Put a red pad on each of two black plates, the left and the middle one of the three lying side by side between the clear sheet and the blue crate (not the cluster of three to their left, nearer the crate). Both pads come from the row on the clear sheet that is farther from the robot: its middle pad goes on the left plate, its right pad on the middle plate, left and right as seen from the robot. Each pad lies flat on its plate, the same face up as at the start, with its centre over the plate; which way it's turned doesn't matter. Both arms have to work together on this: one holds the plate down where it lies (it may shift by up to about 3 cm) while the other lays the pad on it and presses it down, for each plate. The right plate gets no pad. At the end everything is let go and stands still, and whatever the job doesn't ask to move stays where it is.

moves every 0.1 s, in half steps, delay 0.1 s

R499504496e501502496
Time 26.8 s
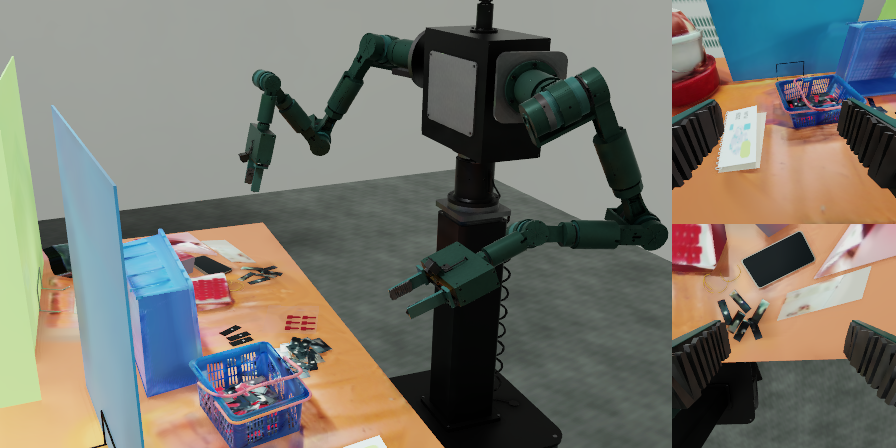C521 R441672796479597491468502595080e490649834 L535666585412535468467502594080e668646632

R499518485501506498500e505504491 L496492501
R501538468500512494500e509508480 L496492501
R503558450501514492500e516512468 L497496501
R507572434502518494500e522514457 L497496501
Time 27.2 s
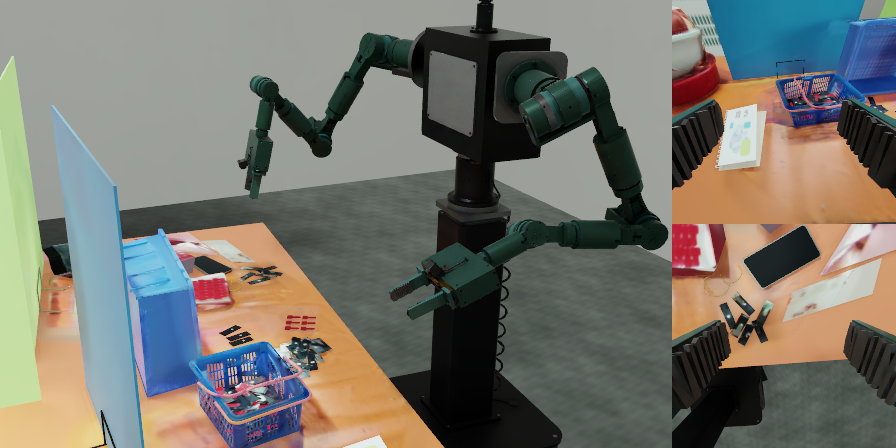C521 R441678790481598492475503597080e492650831 L535666585412535468467502594080e669646632

R514586422506520496500e527516450 L498496499
R522596412507518498500e530514443
R529598402509514503500e533512438
R535594398512510509500e535508434
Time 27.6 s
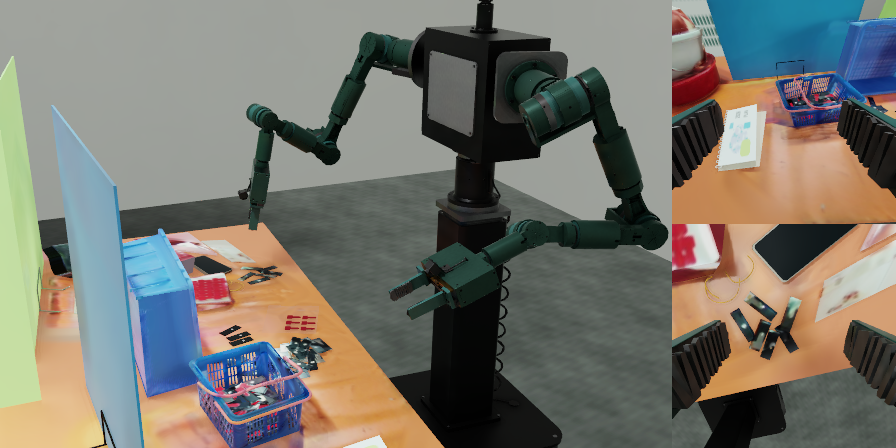C521 R444697773482598499490499599080e498653820 L535666585412535468467502594080e669646632

R543590388511504517500e538506431
R548580381508498524500e540502432
R551564374506490530500e538498431
R546544370500484534500e537494435
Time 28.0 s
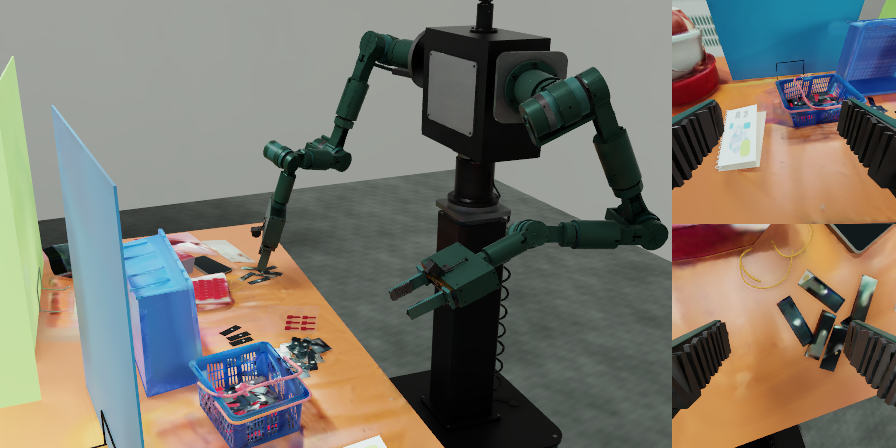C521 R453715748468594507494491599080e506654805 L535666585412535468467502594080e669646632

R550528363493478536500e538490437
R554514364489474536500e535490445
R558500366485472535500e532486448
R555490378485470531500e529486455
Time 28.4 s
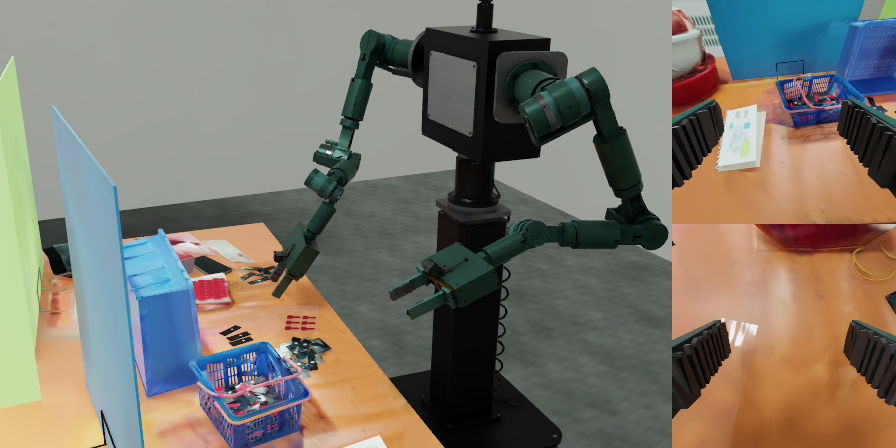C521 R464721719443582494481494598080e514652793 L535666585412535468467502594080e669646632

R553482390486472527500e525486460
R548482409486476520500e521488467
R537486435489482513500e513492481
R522492463495488509500e509496488
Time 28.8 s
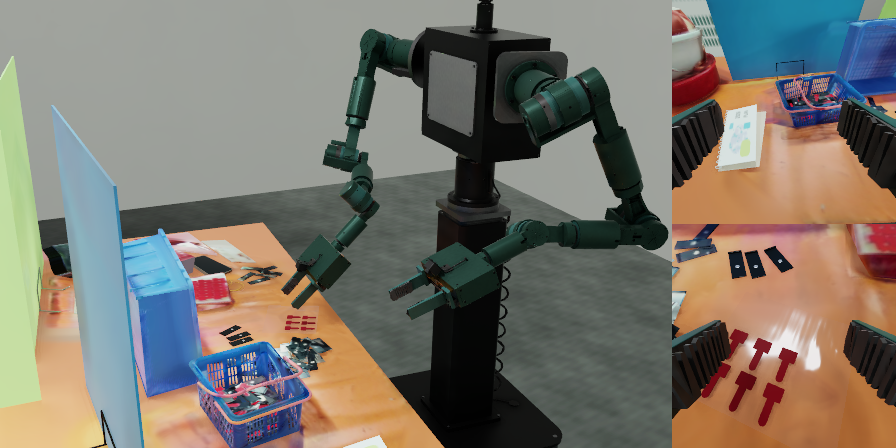C521 R475717696433569473463501593080e519650785 L535666585412535468467502594080e669646632

R509498488499494504500e503498497
hold
R499504504
R499502504
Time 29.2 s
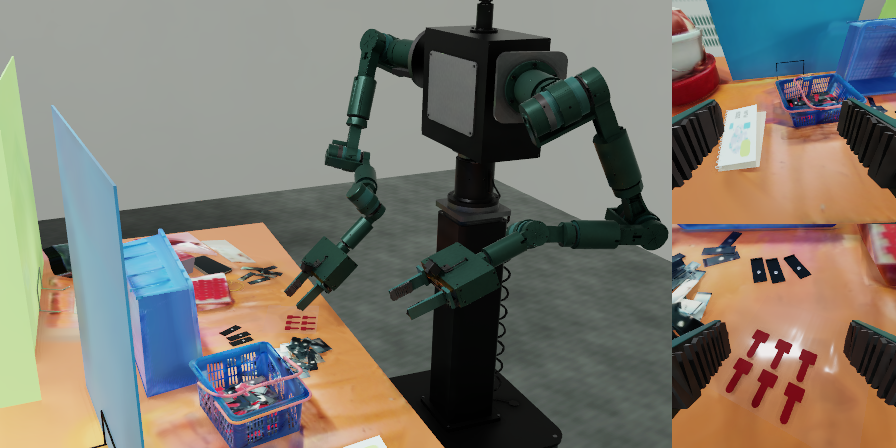C521 R477716693432567469459501591080e520649783 L535666585412535468467502594080e669646632

R499502504
R499504504
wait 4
L497504503e497502501
L485516512508500501500e489508502
L470532523516500504500e476518502
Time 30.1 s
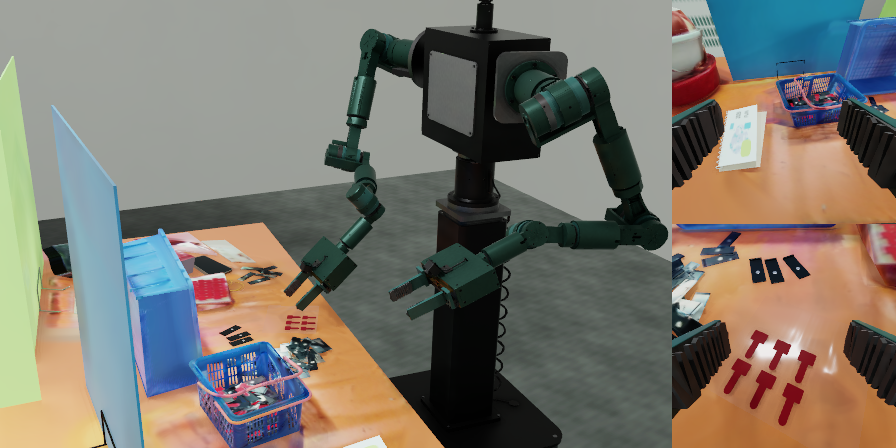C521 R477716693432567469459501591080e520649784 L535667586412535468467502594080e668647632

L453546534522500504500e463524501
L439558546528500504500e451532501
L428564557534498506500e442534502
L418568568537500505500e432536505
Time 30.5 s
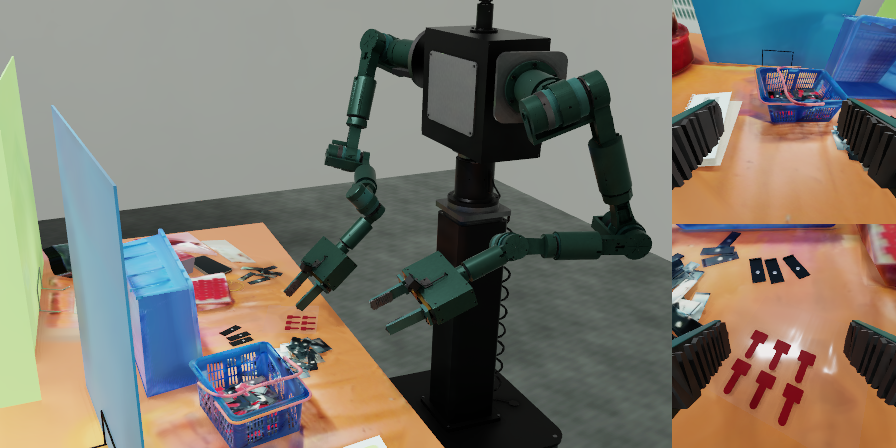C521 R477716693432567469459501591080e520649784 L524678594411538475466483593080e659652632

L405572580539502504500e420538505
L397570588545500506500e411536504
L392566597544500503500e402532505
L388560602542502501500e396528505
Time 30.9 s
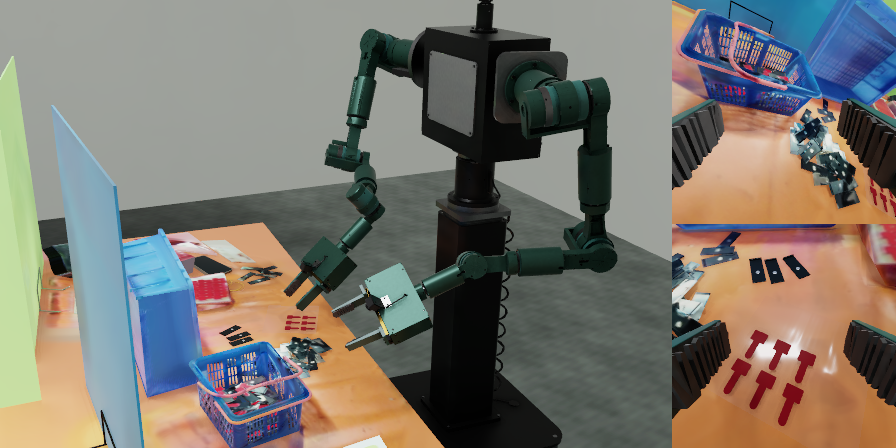C521 R477716693432567469459501591080e520649784 L504695612410542487467453582080e642660633

L387554604543502499500e392522505
L389546604543502499500e390514504
L396540598540502495500e392506505
L400532593536500494500e390498504
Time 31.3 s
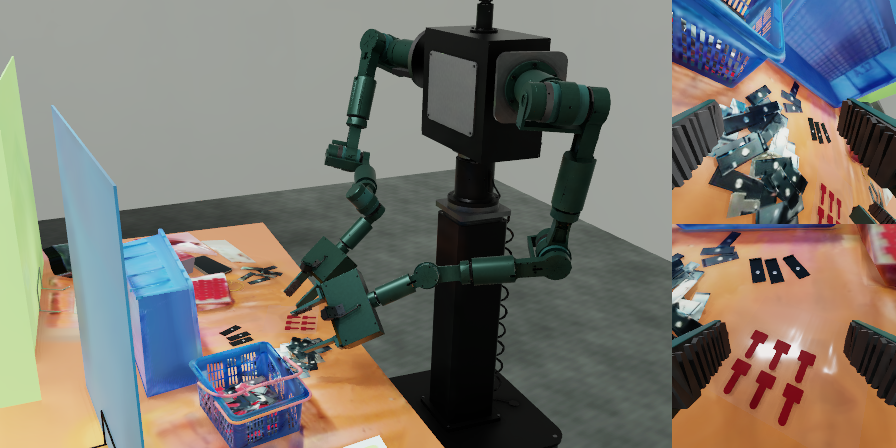C521 R477716693432567469459501591080e520649784 L481707634411545502466430563080e619664634

L407524585534498493500e394492504
L412518577530500494500e398486505
L422514563526498493500e404480505
L426502552522496493500e411476506
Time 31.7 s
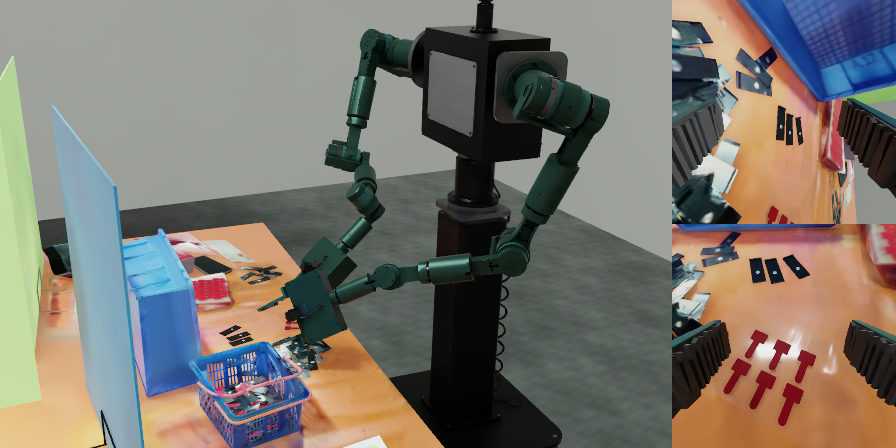C521 R477716693432567469459501591080e520649784 L462713652413548512461418542080e597662635

L435502542520496492500e420474505
L444500531517496494500e430474504
L454498521513496494500e444476503
L463496514508496495500e454478502
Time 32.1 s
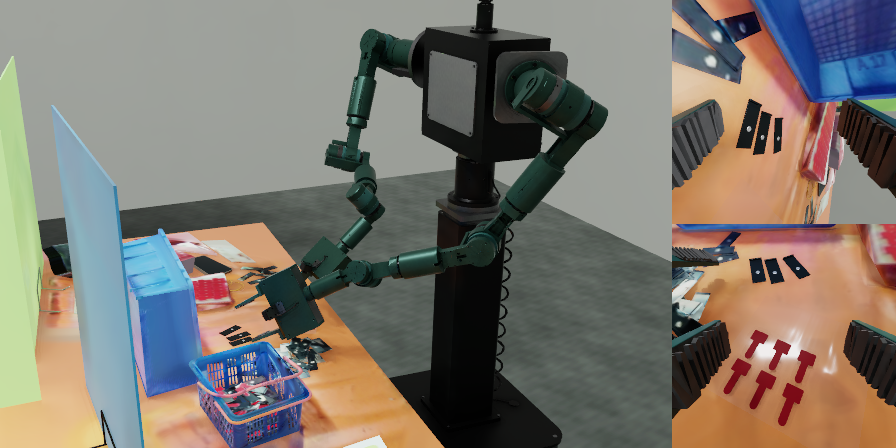C521 R477716693432567469459501591080e520649784 L450715660416551517455416528080e581657636

L474496507508498496500e469484504
L485498505e482490502
L495498502e494496500
hold
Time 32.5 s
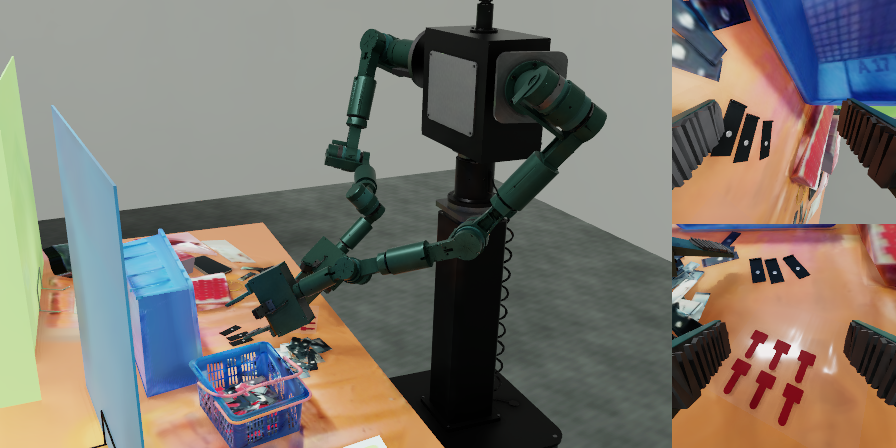C521 R477716693432567469459501591080e520649784 L445714662417552518452415524080e575654637

hold
hold
hold
R499506496500500500460 L491502501
R499512491500498500460 L484504503
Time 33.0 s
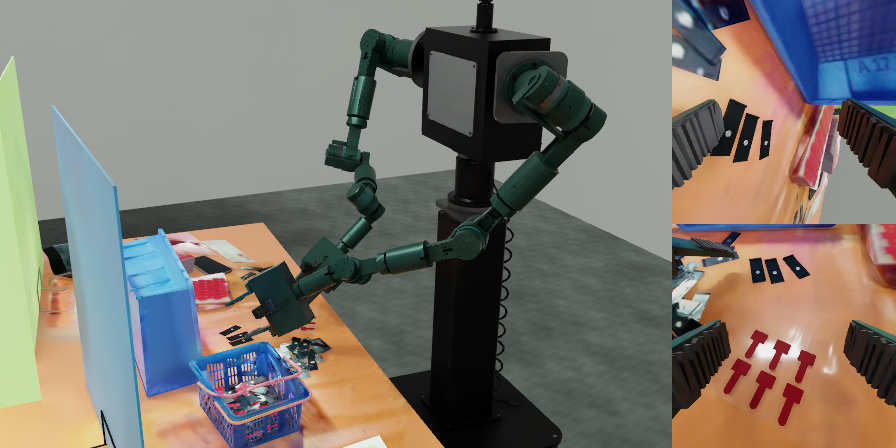C521 R477717693432567469459501591075e520649783 L445714662417552518452416524080e574654637

R499516491500496500460 L482504504
R500514487500496500460 L479500505
R499516491500496500471 L480502503
R499516491500496500483 L480502503
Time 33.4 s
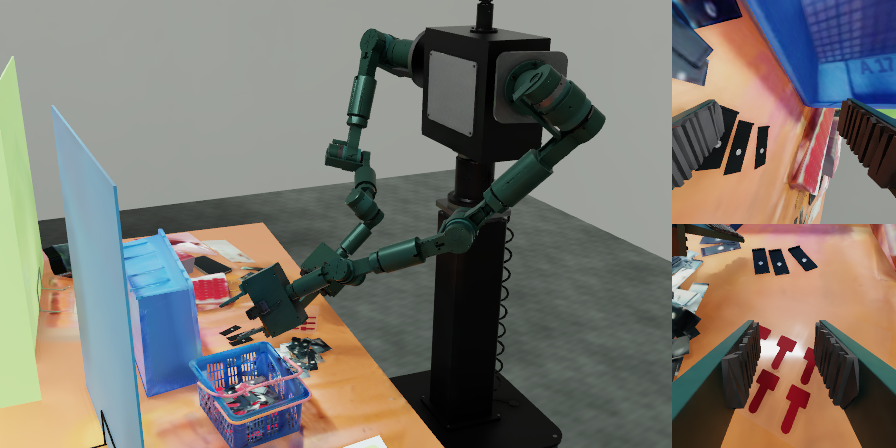C521 R477720692433567468457500590031e520648782 L441715663417552518452416525080e570651640

R498518493500498500494 L481502506
R500518494 L481504506
R501518496 L482508502
R501518498 L483506505
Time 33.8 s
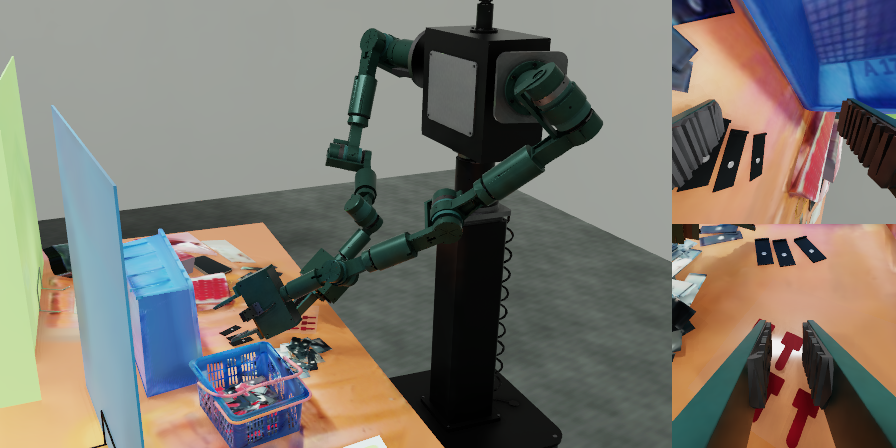C521 R476724690434567467456500590020e521647780 L437717663417552518452416524080e564646644

R499512497 L490506505
R501508498 L495504502
R500506500 L498504499
R500506500 L500506500
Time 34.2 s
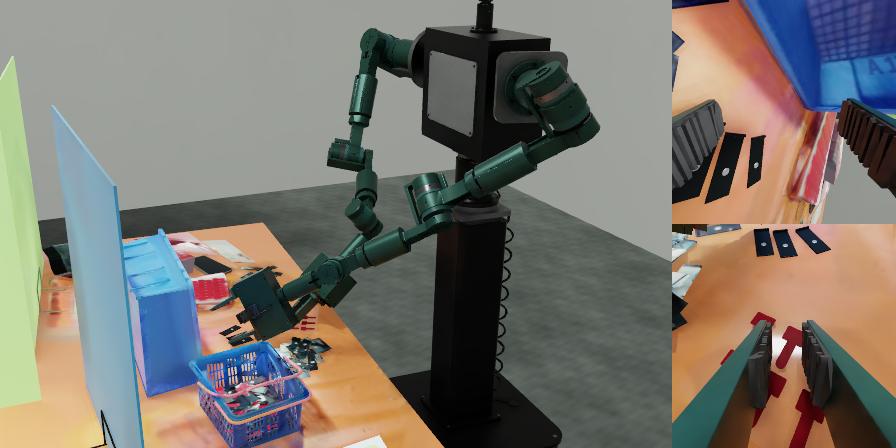C521 R476727690434567467455500590020e522646778 L436719665417552518452415524080e560643647

R500506500 L500508500
R500508500 L501508498
R502508501 L505508498
R506508500 L510510497
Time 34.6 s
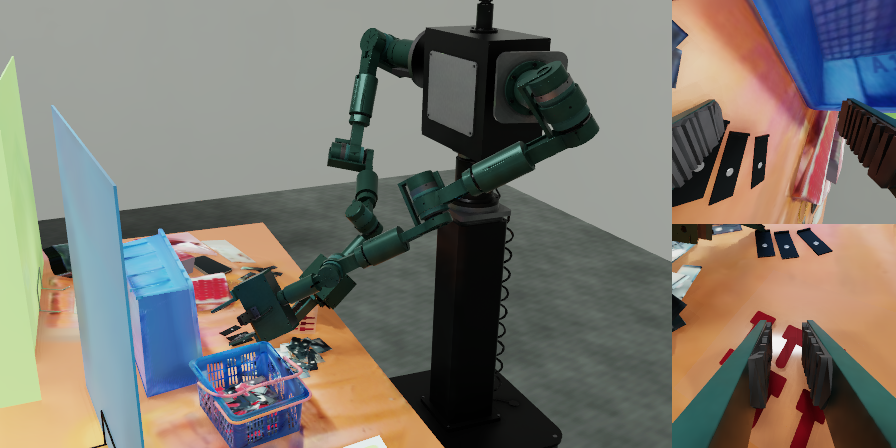C521 R476727689433566466455500589020e522646777 L436720665417552519453415524080e558642647

R504506499500500500487 L507508498
R504504499499500497487
R504504499499500497493
R503504503
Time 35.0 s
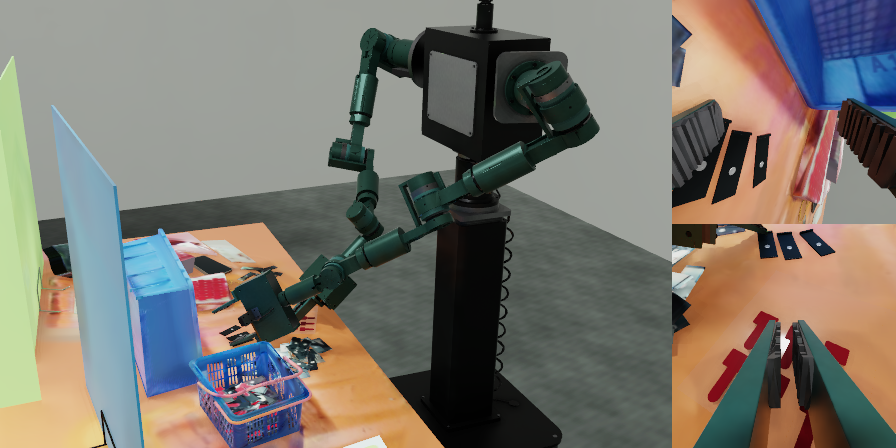C521 R476727689433566466455500589008e523645777 L436720665416551519453415524080e559643647

R504504501
R503504503
R499496502 L505500504
R495490502 L509500510
R497488503 L514502514
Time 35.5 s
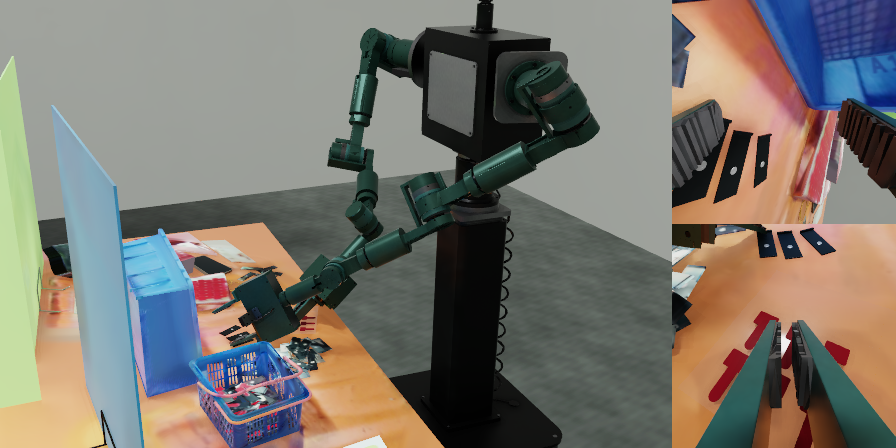C521 R476727689433566466455501589008e522646777 L437720665416551518453415524080e560643648

R496486505e482500508 L514502514
R497482501e482500508 L514502514
R498480499 L511500510
R500482500 L510502508
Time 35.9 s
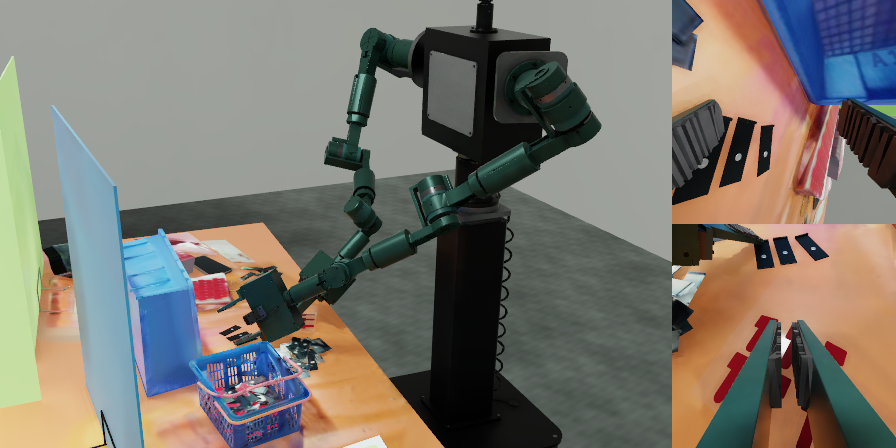C521 R476724690434567466455501589008e519646779 L439720667416551518453415525080e564645650

R500486500 L508502507
R500486500 L508502507
R500486500 L508500507
R499488502 L506500507
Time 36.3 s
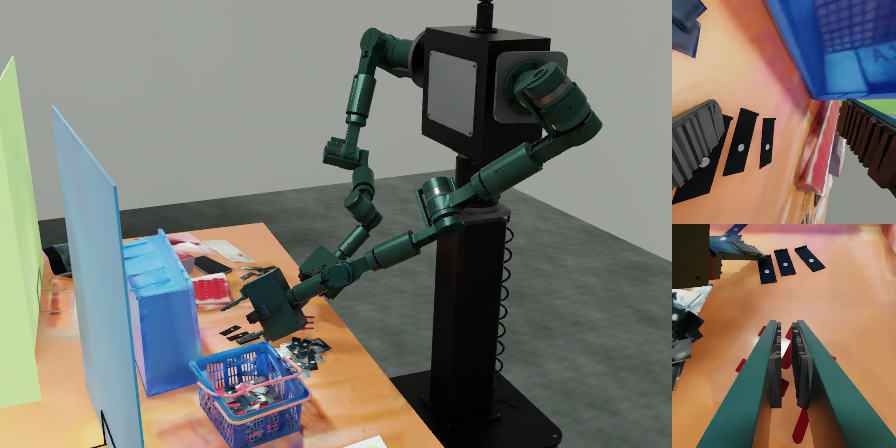C521 R476721690434567466455501589008e518647781 L441720668416551518453415525080e566646651

R500490500 L504502506
R500490500
R500490500
R500492500
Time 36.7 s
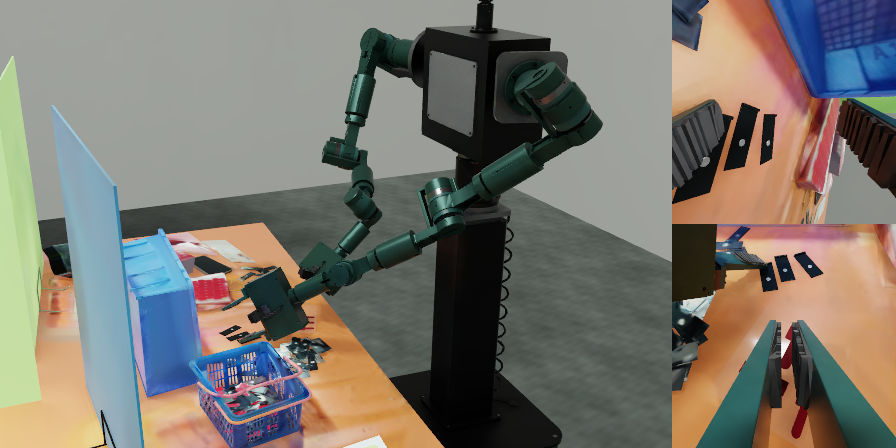C521 R476718690434567466455501589008e518647781 L442720669416551518453415525080e567647651

R500492500
R500492500
R500496500
R500496500e488494498
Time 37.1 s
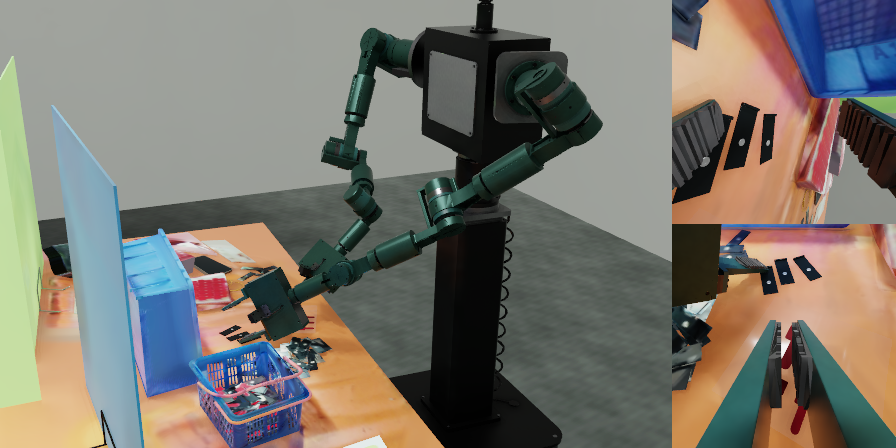C521 R476717690434567466455501590008e517647782 L442720669416551518453415525080e567647651

R500494500e488494498
R498494499
R500496500
R500496500
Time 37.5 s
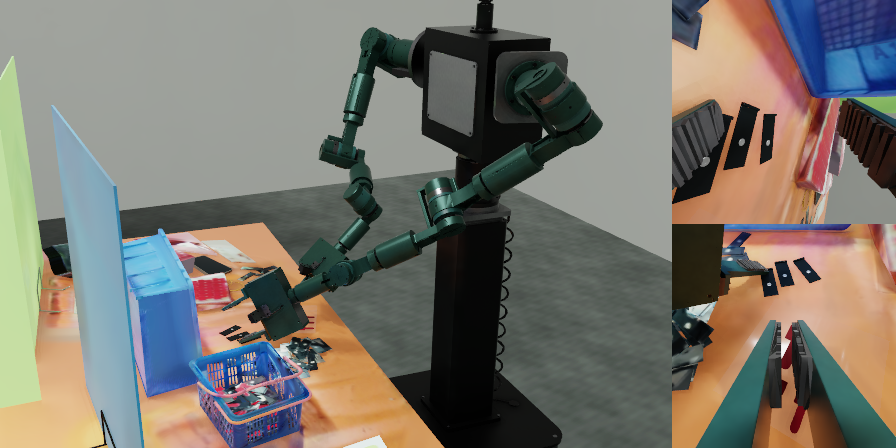C521 R476716690434567466455501589008e516647782 L442720669416551518453415525080e567647651

R500494500
R500494500
R500496500
R500496500
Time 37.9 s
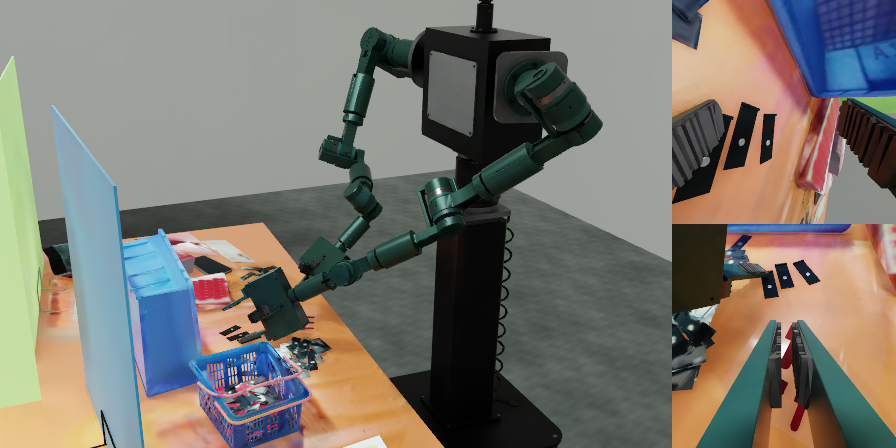C521 R476715690434567466455501590008e515647782 L442720669416551518453415525080e567647651

R500496500
R500496500
R500496500
hold
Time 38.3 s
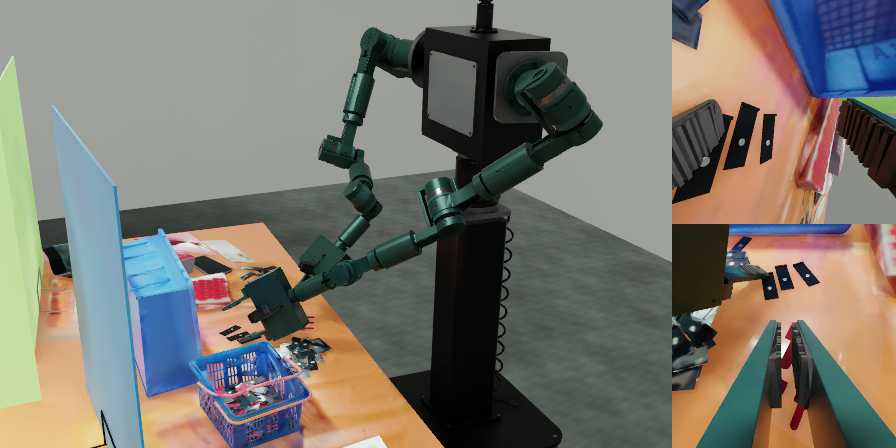C521 R476714690434567466455501590008e515647782 L442720669416551518453415525080e567647651

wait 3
R500502500e500500500
R501504496501498496500e502500501
R503510492504494495500e503502499
R506516489507490494500e504502499
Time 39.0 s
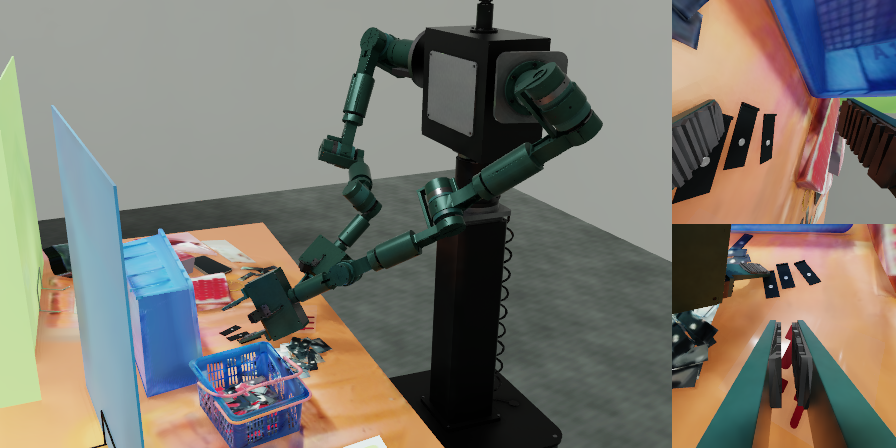C521 R476714689435568466454500589008e515647782 L442720669416551518453415525080e567647651

R509516486505488491500e507502498
R508518484506486489500e509504499
R508520479507484488500e510502497
R508520477505484487500e510502495
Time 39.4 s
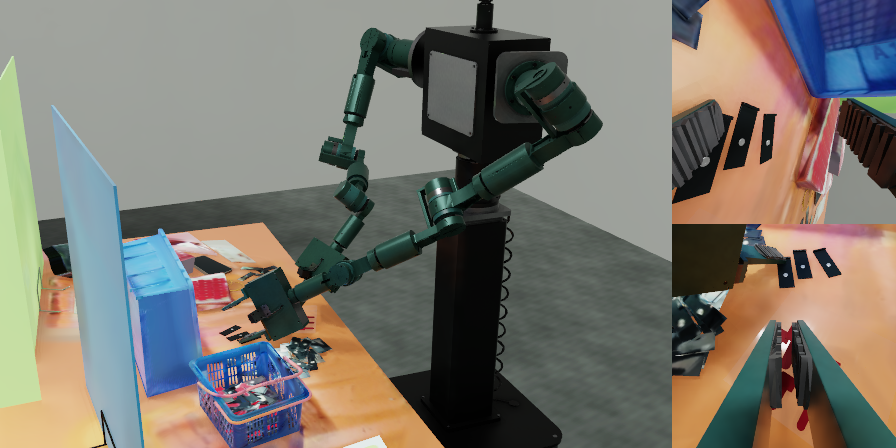C521 R477718686443574463445499583007e516647782 L442720669416551518453415525080e567647651

R504516476502482490500e511504498
R503514474500480489500e511504498
R499512474499482491500e510502497
R493508474496482494500e512502496
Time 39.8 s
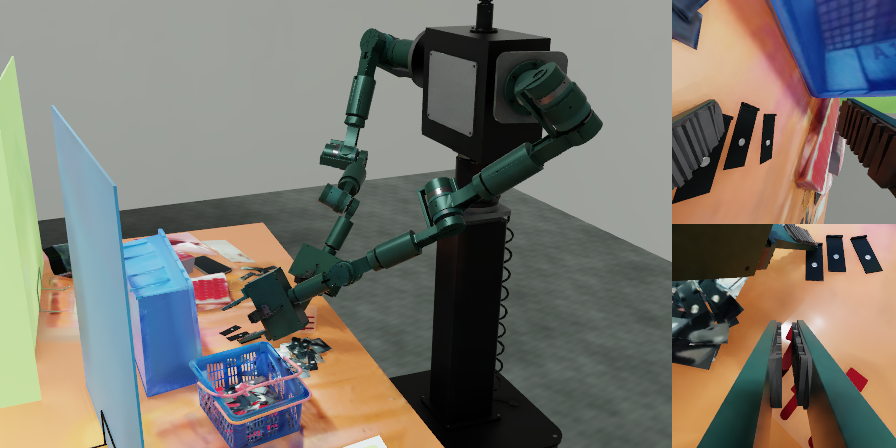C521 R478721681455578457433502574007e518648782 L442720669416551518453415525080e567647652

R488504474495482496500e511504498
R480502478494484498500e510502497
R473498481491486501500e510504497
R467498486490490503500e511504500
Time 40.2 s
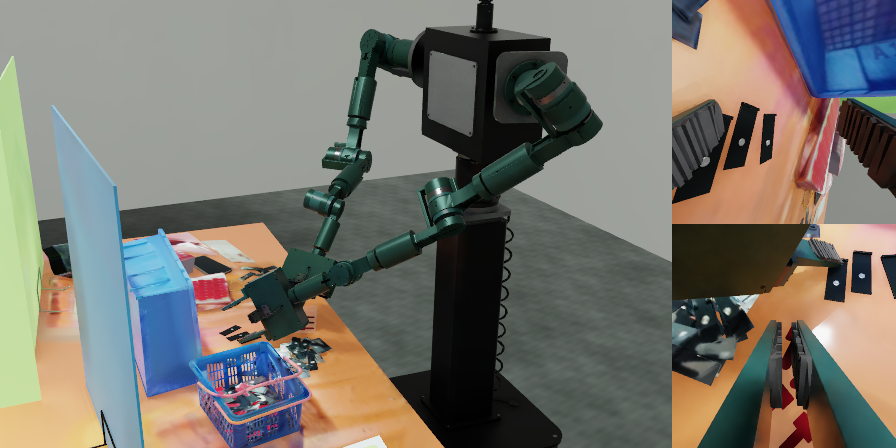C521 R474721676462577449423505564007e521648781 L442720669416551518453415525080e567647652

R465498491492492505500e509502499
R461496496492494505500e509502499
R459498502493496508500e507502498
R457498506495498509500e506502500
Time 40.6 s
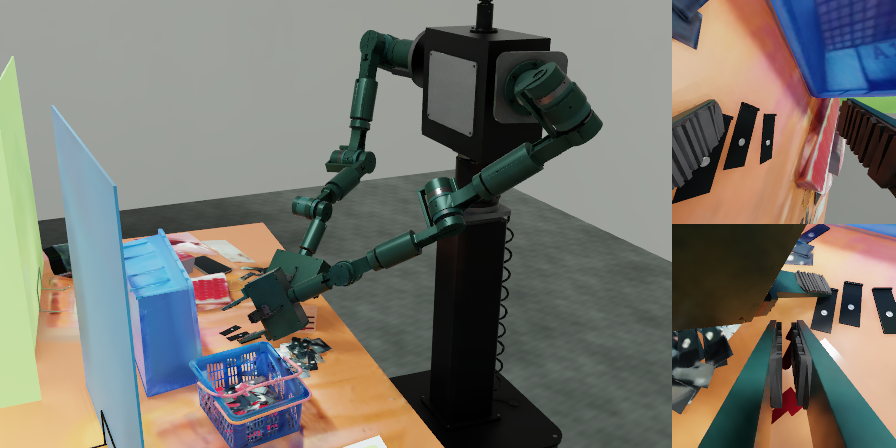C521 R466721674462572442419505559007e522649781 L442720669416551518453415525080e567647652

R461500509497500509500e504502499
R464498510497500508500e504502499
R472500511498500506500e504502499
R480500508499502504500e504502501
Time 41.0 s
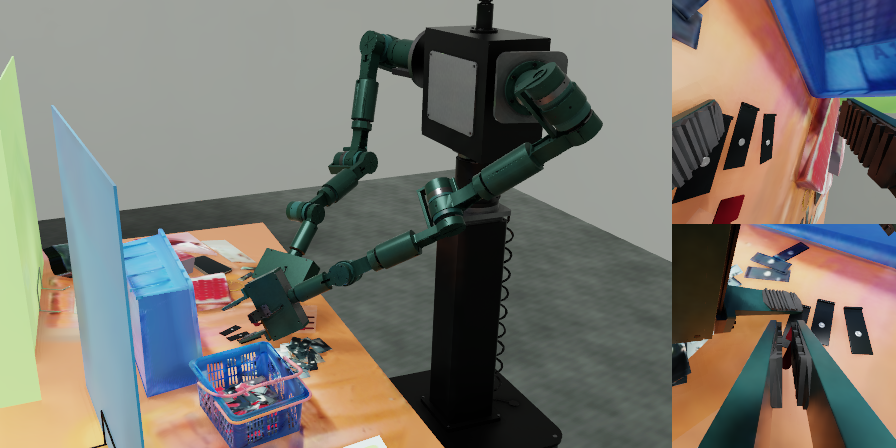C521 R458720676458568440418501558007e523649780 L442720669416551518453415525080e567647652

R490502505e502500501
R495502502e502502501
hold
hold
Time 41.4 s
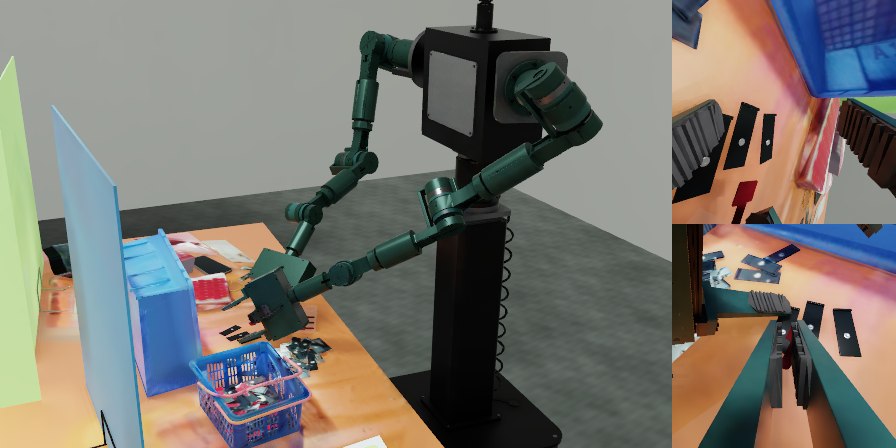C521 R455720677457567440419500558007e523649780 L442720669416551518453415525080e567647652

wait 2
R498506493
R497510486499498502500
R495512483
R495514485
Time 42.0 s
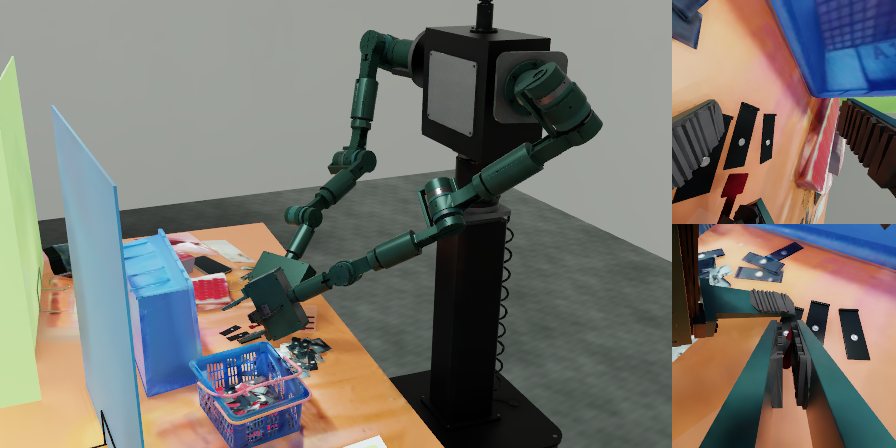C521 R456722675457567440418500558007e521648778 L442720669416551518453415525080e567647652

R496516488
R495516492e466478489
R495512496e470484495
R494506498
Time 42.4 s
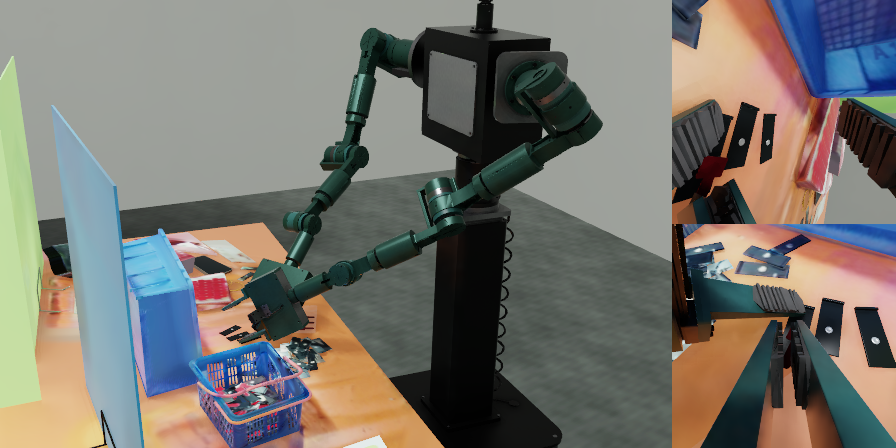C521 R455726673457567439418501558006e516643775 L442720669416551518453415525080e567647652

R500506500
R500506500
R499508502
R499508502
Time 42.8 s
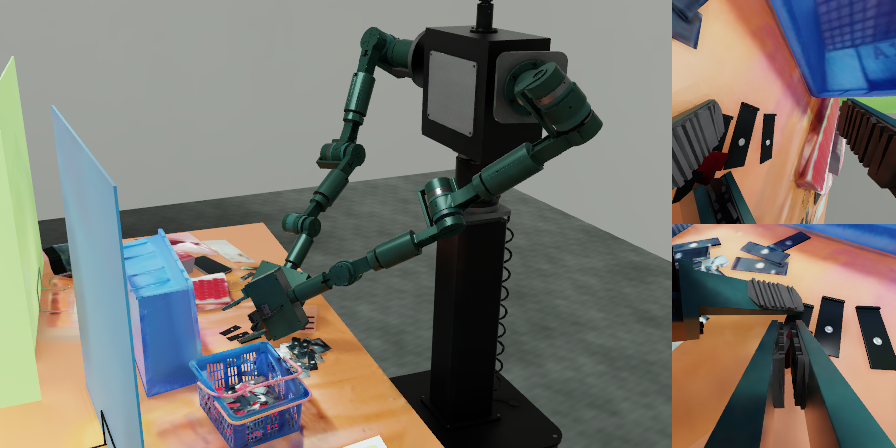C521 R455727673457566439418500557005e514642774 L442720669416551518453415525080e567647652

R500504500500500500507
R500502500500500500507
hold
hold
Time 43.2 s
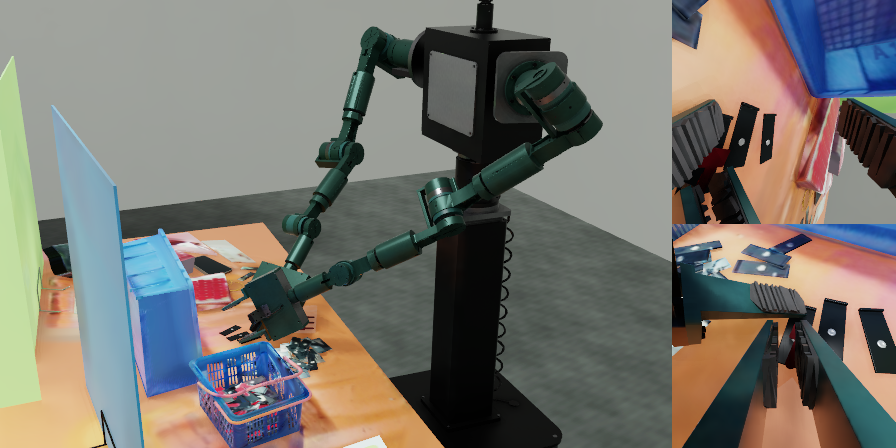C521 R455727672457566438418500558011e513641773 L442720669416551518453415525080e567647652

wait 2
R496494499
R493488495
R495492496500500500488
R498496499500500500488
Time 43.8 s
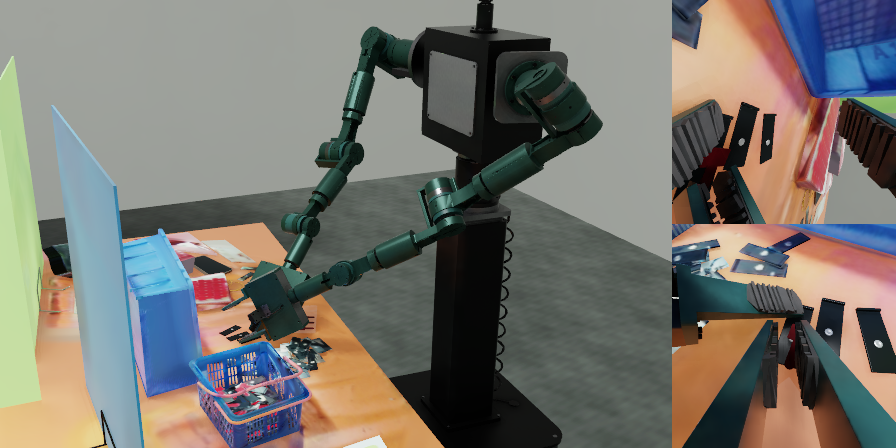C521 R454727672457567439418500558007e513641773 L442720669416551518453415525080e567647652

hold
hold
hold
hold
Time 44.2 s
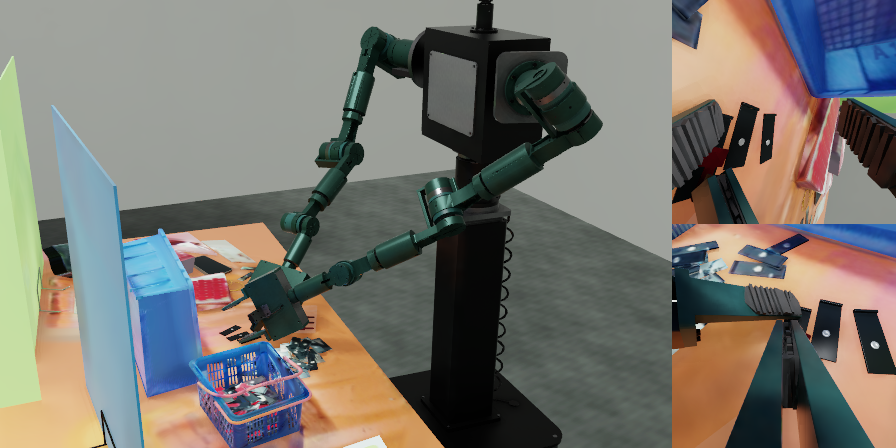C521 R454727672457567439418500558000e513641773 L442720669416551518453415525080e567647652

R500504500
R501510503
R503512503
R503512503
R503508503
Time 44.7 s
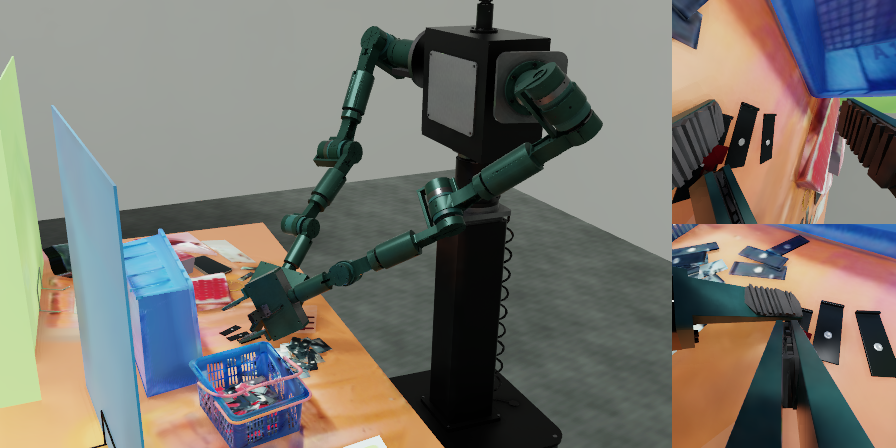C521 R454727672456566438418500558000e512640773 L442720669416551518453415525080e567647651

R503506503
R503506503
R503504503
R500494500
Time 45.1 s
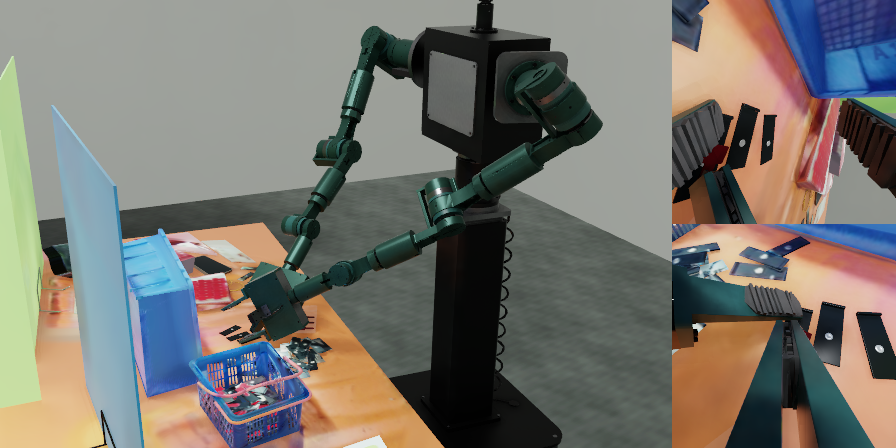C521 R454727672456565438418500557000e512639772 L442720669416551518453415525080e567647651

R499486497
R502482501 L494490500
R505478504e513526528 L489482502
R507482509e512526532 L494480500
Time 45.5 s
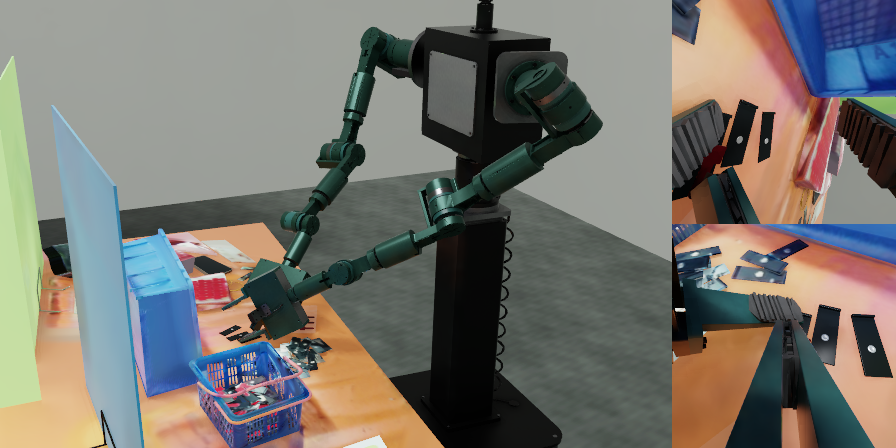C521 R454725672457567439418500558000e515642775 L441720670417552519453415524080e567647651

R507482509 L499480497
R509482510500500500520 L503482499
R510482512500500500520 L504482499
R510482514500500500514 L507484498
